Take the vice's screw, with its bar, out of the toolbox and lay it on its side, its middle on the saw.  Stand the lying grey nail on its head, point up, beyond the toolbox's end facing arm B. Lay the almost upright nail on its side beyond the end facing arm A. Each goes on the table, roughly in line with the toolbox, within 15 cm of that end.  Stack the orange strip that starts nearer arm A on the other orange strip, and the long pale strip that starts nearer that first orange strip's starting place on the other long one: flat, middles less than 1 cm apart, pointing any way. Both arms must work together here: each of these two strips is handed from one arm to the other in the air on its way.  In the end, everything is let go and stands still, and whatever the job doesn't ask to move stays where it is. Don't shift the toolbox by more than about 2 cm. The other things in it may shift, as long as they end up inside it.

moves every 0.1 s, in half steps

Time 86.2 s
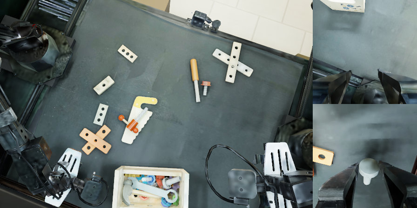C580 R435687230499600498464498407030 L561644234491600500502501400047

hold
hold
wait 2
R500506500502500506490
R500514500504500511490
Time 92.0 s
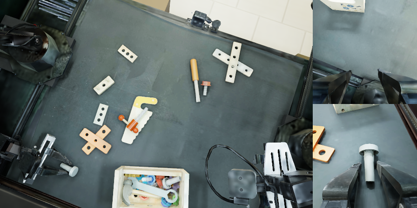C580 R429692233580547463459499409023 L561644234491600500502501400047

R500502500
R499502498
hold
hold
R498502501501500502478
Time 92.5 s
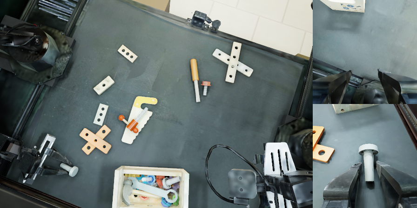C580 R429692233580547463458499409017 L561644234491600500502501400047

R498502501501500502478
R498502501501500502488
R497502499500500500488
R499502498500500500488
R502488499496496508490
R503472497495490515490
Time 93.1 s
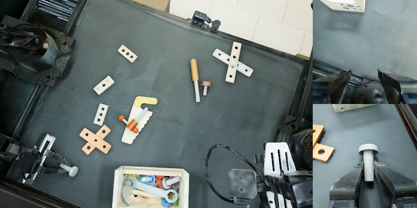C580 R429692233579549463459497409013 L561644234491600500502501400047

R506468494490484525490
R513464489485478529490
R515468484480476533490
R517470481480474533490
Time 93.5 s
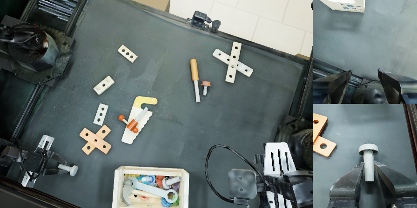C580 R429689233572562469472485405013 L561644234491600500502501400047

R515472482481474535490
R514474480481476535490
R517476481480476533490
R516474479480476533490
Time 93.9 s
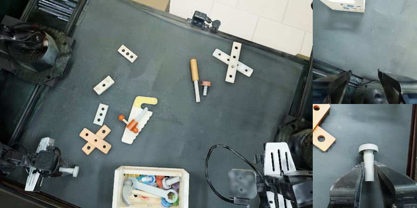C580 R430688231561574473491472404013 L561644234491600500502501400047

R514476480480476533490
R515474477480476533490
R516476479482476534490
R516476479481474535490
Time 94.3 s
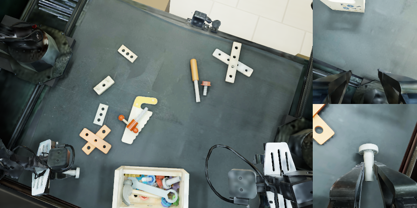C580 R432687229547584473512464407013 L561644234491600500502501400047

R518474479480474533490
R516474479480474533490
R516474479480474533490
R517474477480476533490
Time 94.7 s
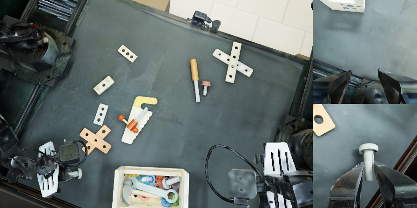C580 R433686228533590472533461414012 L561644234491600500502501400047

R517472477480476533490
R517472477480474533490
R517472477479474535490
R517472477479474535490
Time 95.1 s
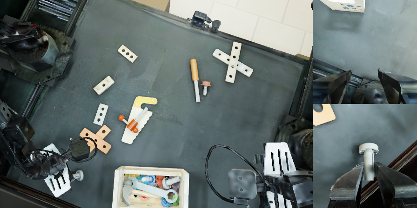C580 R434685226517593467553464424012 L561644234491600500502501400047

R517472477479474535490
R517470477480474533490
R517472477480474533490
R516476479481476535490
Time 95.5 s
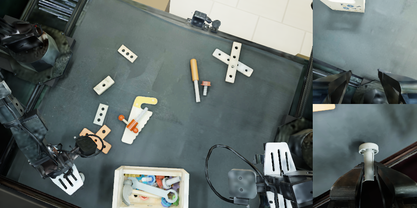C580 R436683223502591459571470436012 L561644234491600500502501400047

R516476479481476535490
R516480479481474536490
R516482479481474536490
R514486480483476536490
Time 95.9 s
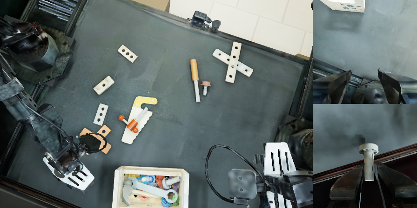C580 R437681221490586450584481450012 L561644234491600500502501400047

R517488481483476536490
R517490481483476536490
R515496482486482526490
R512500487489488517490
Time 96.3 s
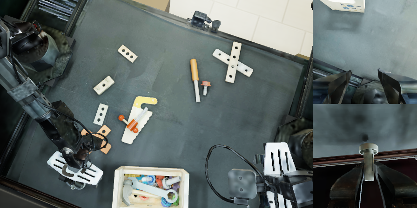C580 R439681220481579442592494462012 L561644234491600500502501400047

R507504489491492512490
R507506491493492511490
R505504496496494508490
R506500498
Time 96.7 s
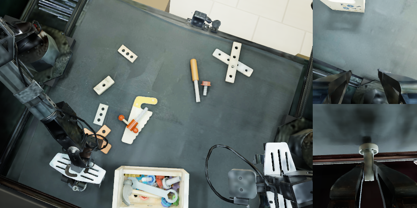C580 R440683218479577439594498465012 L561644234491600500502501400047

R504496499
R504496499
R504496499
R504494499
R504496499
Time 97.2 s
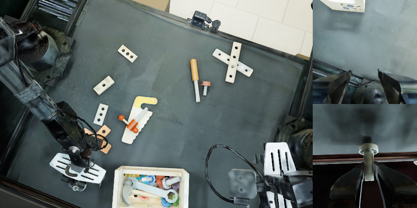C580 R440683218479576439594498466012 L561644234491600500502501400047

R504496499
R503496497
R501496497
R501496497
R503498497
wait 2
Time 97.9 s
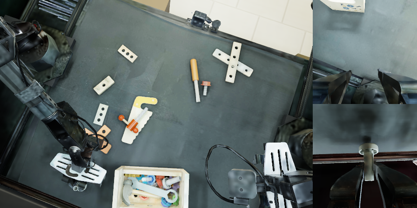C580 R440683218479576439594498466012 L561644234491600500502501400047

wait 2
R498510501
R496516501
R496520501503500501490
R497522503
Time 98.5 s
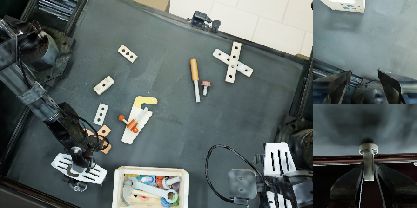C580 R440684218479576439594498465012 L561644234491600500502501400047

R497520503
R497514503
R497510503
R497508503
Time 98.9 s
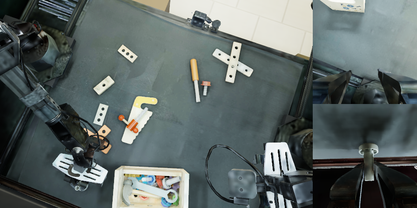C580 R440686218479576439594499465012 L561644234491600500502501400047

R497506503 L475498494501494496500
R497506503 L450494490503490490500
R497506503500500500514 L431490486506488487500
R497504503500500500512 L426490484506486487500
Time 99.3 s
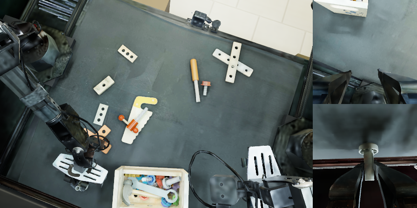C580 R440686218479576439594498465018 L553643232497600502508502400047

R497504503503500501531 L426490484507486489495
R497504503503500501523 L426490484507486489495
R504484516500500500513 L426492482506486487494
R508464527 L426492484506484487500
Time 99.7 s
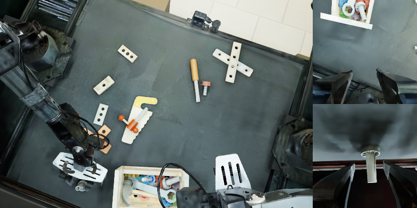C580 R440686220478577440594499465044 L540642229505600506516505401041

R511432530 L431492486507486489500
R513414525 L438492486505488492500
R509418520 L448494487504490492500
R508420516 L445494488504488492494
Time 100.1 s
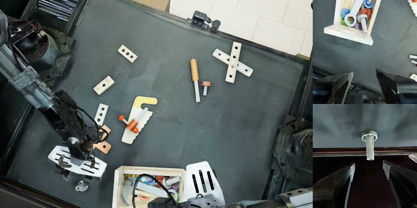C580 R441675224478577440594500466045 L529642227511599510524507403039

R509418512 L435496485505486492494
R510438503 L433508486509484488493
R508462499 L435518485508484487500
R508480497 L451536488508484487495
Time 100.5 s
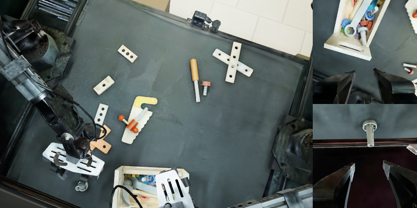C580 R441668226478577440594500465045 L517646225519597515533509406031

R509482495 L466550493508484487500
R509484495 L479558495507484489500
R507484495 L486558497505486490500
R505488496 L492534496502490495500
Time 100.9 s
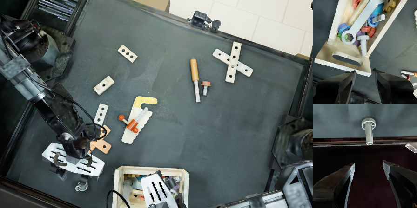C580 R442667225478577439594499465045 L513657224526594521542509410029

R504492499 L495530498501494497500
R504494499 L497530497
L499534498502494499500
L502524499
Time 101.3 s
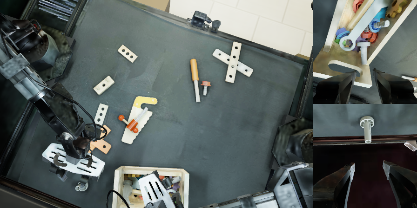C580 R442666225479576439594499465045 L512664224526594522544509411029

L502518499502496499495
L502516499500498500495
L504514501
L504512501
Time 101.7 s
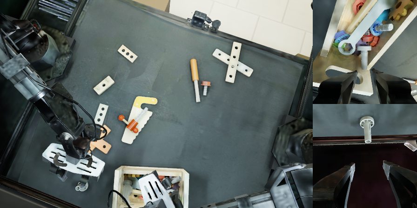C580 R442666225479576439594499465045 L512668224526594523545509411024

L504510499
L503510501
L502510499
L504506501
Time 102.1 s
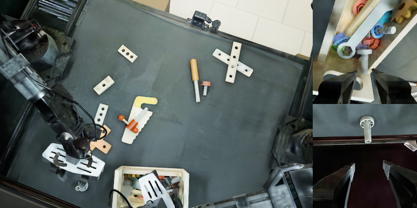C580 R442666225479576439594499465045 L512671224526594523545509411024

hold
L502494499
L502492499
L502494499
L502492499
L502492499
L502492499
L502494499
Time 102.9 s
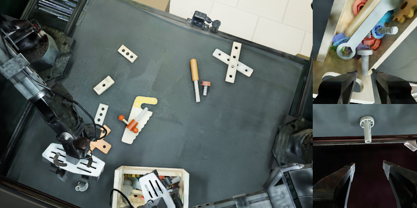C580 R442666225479576439594499465045 L512671224527594523545509411024

L499492498
L500492500
L498494501
hold
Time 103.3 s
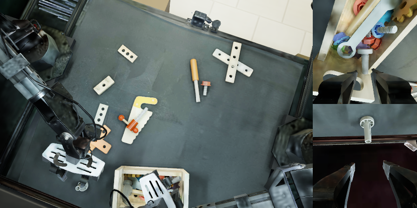C580 R442666225479576439594499465045 L513671224526594523545509411024

hold
hold
L497520499
L495540498500502500500
L497548499
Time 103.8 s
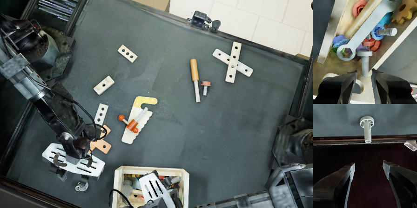C580 R442666225479576439594499465045 L512672224524594523545510411024

L501552502
L503550503
L504548505
L504536505
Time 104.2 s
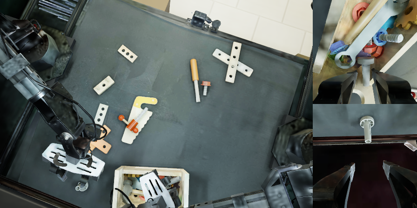C580 R442666225479576439594498465045 L512677224524594523545510411024

L504528505502500493500
L504524505502500493500
L503520503
L501518504
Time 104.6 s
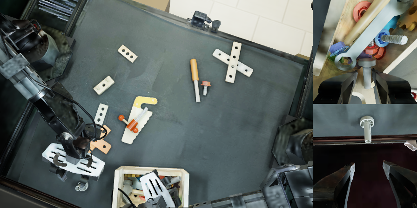C580 R442666225479576439594498465045 L512679224526594523545509411024

L501518502
L501512502
L499504503500500500476
L497502503500500500476
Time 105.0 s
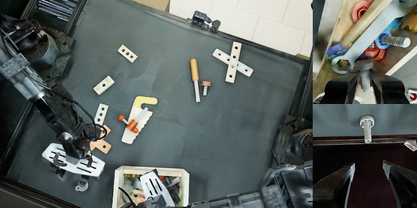C580 R442666225479576439594498465045 L512680224527593524545510411013

L498500501500500500488
L498500501500500500488
L498500501500500500488
L494478496
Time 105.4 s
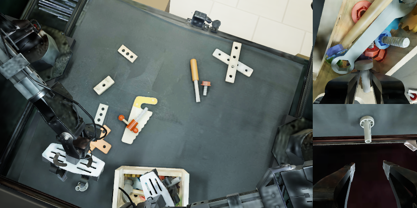C580 R442666225479576439594498465045 L512680224527593524545510411013

L490454491
L491420486
L490396484
L501380485496498506490
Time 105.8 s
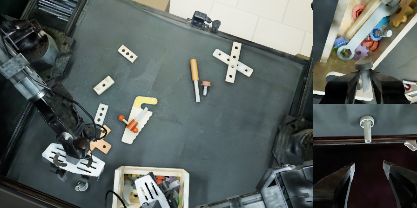C580 R442666225479576439594498465045 L510667223528593523544509411013

L513376483491498512490
L537372480485496523490
L556374480479494531490
L573410478479494531490
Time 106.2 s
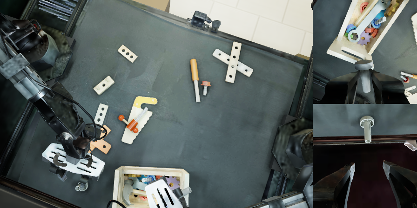C580 R442666225479576439594498465045 L516647221515598515544507411013

L582446479482494528490
L582470481483496523490
L574506480483496523490
L566536483484496525490
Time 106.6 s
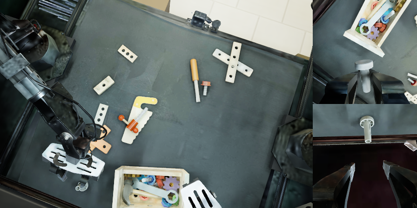C580 R442666225479576439594498465045 L529644219499600505546505411013

L558552485483496523490
L547566488484498521490
L536576489484498521490
L532582488486498520490
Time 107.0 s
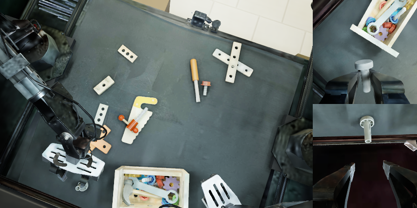C580 R442666225479576439594498465045 L536655218485599496546503411013

L528584488486496520490
L526586489485496518490
L524588491485496518490
L521586493486498516490
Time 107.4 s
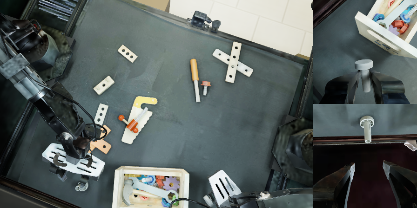C580 R442666225479576439594498465045 L540669216474596487548501412013

L518578496490498512490
L516566496493500509490
L515560501494500506490
L513548502
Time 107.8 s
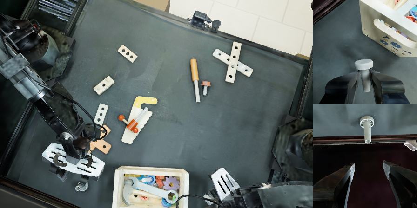C580 R442666225479576439594498465045 L541679215466592481550500413013

L511544502
L512540504
L512538504
L510536505
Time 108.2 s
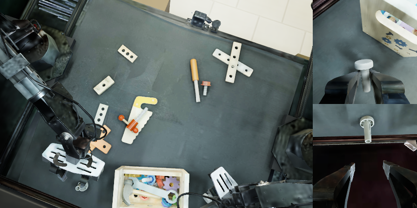C580 R442666225479576439594498465045 L541683215466592481549500413013

L510534505
L510534505
L511532502499500498490
L512528504
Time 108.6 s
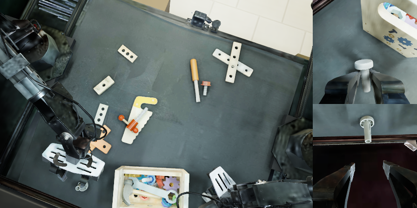C580 R442666225479576439594498465045 L541686214465592480550500413013

L512522504
L512516504
L511516507
L511516507
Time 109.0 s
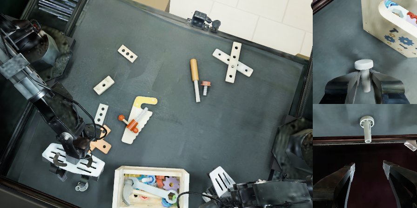C580 R442666225479576439594498465045 L541687215465591480550500413013

L513516506
L508510504
L505506502
L503504501
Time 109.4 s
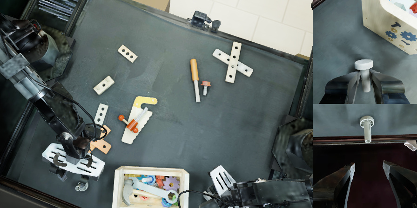C580 R442666225479576439594498465045 L542688215466592480550500413013

hold
hold
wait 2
L500510500
L500520500
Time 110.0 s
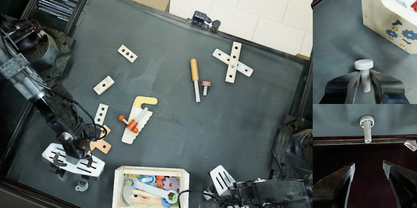C580 R442666225479576439594498465045 L542689215467592480550500413013

L500520500
L500518500
L500508500
L500504500
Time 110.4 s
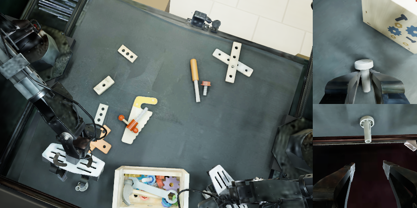C580 R442666225479576439594498465045 L542692215467592480550500413013

hold
hold
L498498501500500500526
L498498501500500500526
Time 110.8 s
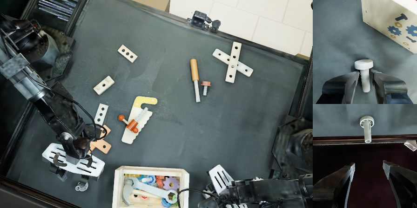C580 R442666225479576439594498465045 L542692215467592480550499413026

L498498501500500500519
L497498499
hold
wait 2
L507480502
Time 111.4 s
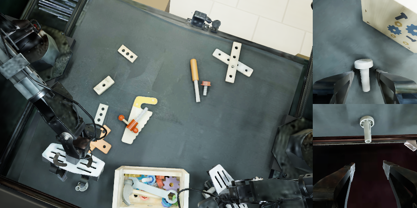C580 R442666225479576439594498465045 L543692216467592480550499413037

L513460506
L511430507
L509414507
L502402506
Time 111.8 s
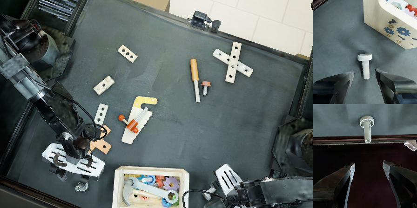C580 R442666225479576439594498465045 L546681217468593481550499414037

L496394501
L494408500
L494424500
L494452500
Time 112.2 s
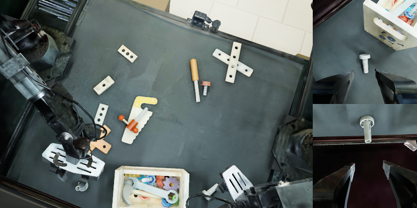C580 R442666225479576439594498465045 L546668217468593481551500414037

L491472499
L493486498
L493490498
L491488499
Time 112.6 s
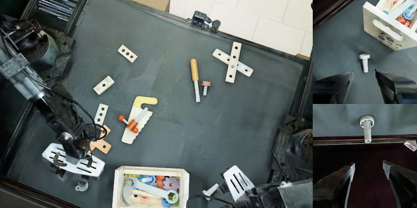C580 R442666225479576439594498465045 L546666217468593481550500414037

L493490498
L494492500
L496496499
hold
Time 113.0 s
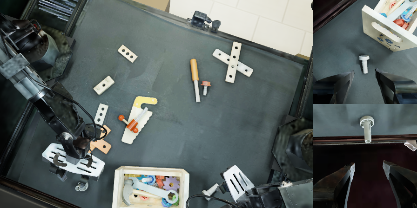C580 R442666225479576439594498465045 L545666217467592481550500413037

hold
hold
hold
hold
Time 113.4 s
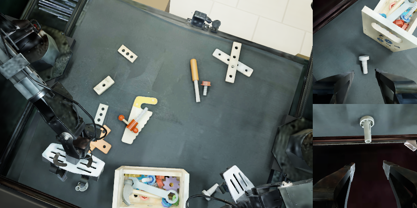C580 R442666225479576439594498465045 L545665217467592481550500413037

hold
hold
hold
hold
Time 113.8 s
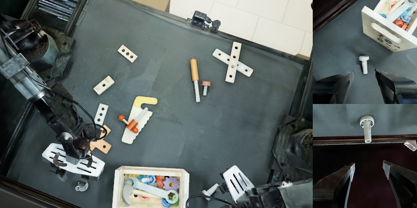C580 R442666225479576439594498465045 L545665217467592481550500413037

hold
hold
hold
hold
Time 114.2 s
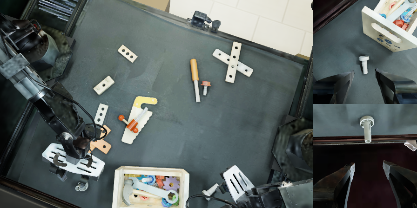C580 R442666225479576439594498465045 L545665217467592481550500413037

done
